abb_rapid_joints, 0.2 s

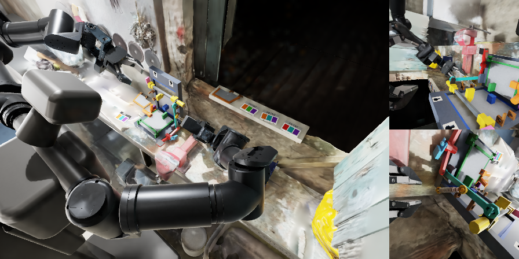R joints 84 -133 -50 -100 -39 -11 3, 492 -56 84, 36 78 -51, 83 -1 56, 29. L joints 38 100 56 -129 -92 -36 34, 375 142 337, 21 -81 -55, 97 25 0, 70. Camera 12 -461 824, 48 41 -77, 65 -76 0
T_ROB_R: MoveAbsJ [84.4,-133.0,-50.2,-100.4,-38.6,-11.3,2.5], vmax, fine, tool0;
T_ROB_R: g_MoveTo 29.2;
T_ROB_L: MoveAbsJ [37.6,100.2,55.8,-129.4,-91.9,-36.4,34.5], vmax, fine, tool0;
T_ROB_L: g_MoveTo 69.9;

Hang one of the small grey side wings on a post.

T_ROB_R: g_MoveTo 30.0;
T_ROB_L: MoveAbsJ [42.6,101.0,47.7,-128.2,-101.7,-30.9,33.8], vmax, fine, tool0;
T_ROB_L: g_MoveTo 70.4;
